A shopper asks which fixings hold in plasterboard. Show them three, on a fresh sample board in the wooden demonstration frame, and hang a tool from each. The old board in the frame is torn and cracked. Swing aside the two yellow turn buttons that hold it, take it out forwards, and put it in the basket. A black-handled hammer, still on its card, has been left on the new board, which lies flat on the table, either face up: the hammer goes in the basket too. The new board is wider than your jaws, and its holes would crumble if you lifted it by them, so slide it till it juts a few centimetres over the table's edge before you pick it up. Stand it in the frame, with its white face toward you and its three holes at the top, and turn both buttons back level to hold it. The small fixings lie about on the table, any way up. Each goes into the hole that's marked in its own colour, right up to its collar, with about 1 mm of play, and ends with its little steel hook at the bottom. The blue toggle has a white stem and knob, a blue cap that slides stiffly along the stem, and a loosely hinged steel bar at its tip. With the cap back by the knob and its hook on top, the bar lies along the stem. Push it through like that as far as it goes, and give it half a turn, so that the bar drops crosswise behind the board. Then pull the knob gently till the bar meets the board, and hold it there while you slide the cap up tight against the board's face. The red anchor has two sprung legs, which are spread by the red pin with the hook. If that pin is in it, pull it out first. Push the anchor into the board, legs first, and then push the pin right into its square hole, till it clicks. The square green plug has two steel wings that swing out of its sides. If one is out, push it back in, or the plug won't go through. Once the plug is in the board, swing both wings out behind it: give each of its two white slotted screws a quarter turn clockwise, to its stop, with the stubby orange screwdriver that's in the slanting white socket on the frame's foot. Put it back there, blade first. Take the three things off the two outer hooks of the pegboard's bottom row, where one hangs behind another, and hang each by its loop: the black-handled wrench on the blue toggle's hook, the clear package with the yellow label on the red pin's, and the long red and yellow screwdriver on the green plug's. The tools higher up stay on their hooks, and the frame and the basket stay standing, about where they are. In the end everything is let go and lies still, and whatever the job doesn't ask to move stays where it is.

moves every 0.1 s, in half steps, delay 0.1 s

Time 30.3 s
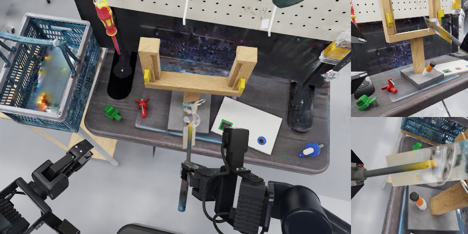C572 R506677276452577543587548510019e599621204 L450667287562529573472595486041e371586215

L553510469517520521500e506542468
L557510470515516522500
L540510476509508514500
L543508479509508513500
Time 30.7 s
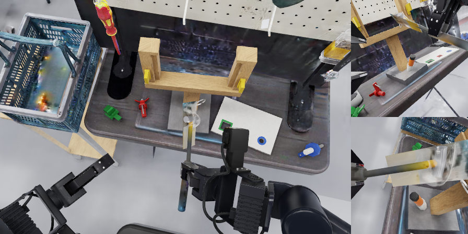C572 R506677276452577543587548510019e599621204 L461669280567532567455589502041e372593210

L556510476512512518500
L560508474511510516500
L560506476511510516500
L564508473512512518500
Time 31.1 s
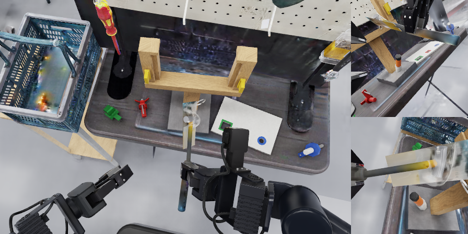C572 R506677276452577543587548510019e599621204 L470671275568535564445583512041e374600207

L560506476511510516500
L560506476511510516500
L562508475511512516500
L557506478511510514500
